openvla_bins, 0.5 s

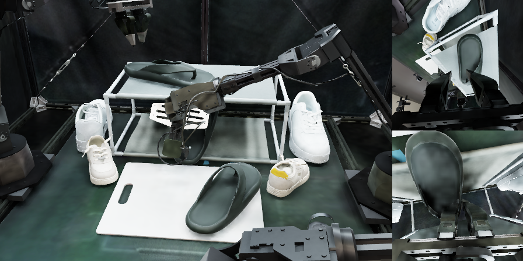R -47 -20 1077, -4 22 98, -99 -17 0, 6. L -164 -249 1044, 10 94 33, 48 -34 81, 38. Camera 582, 1 -88 -48

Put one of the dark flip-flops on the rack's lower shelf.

129 127 147 127 127 127 0 128 128 128 128 128 128 161
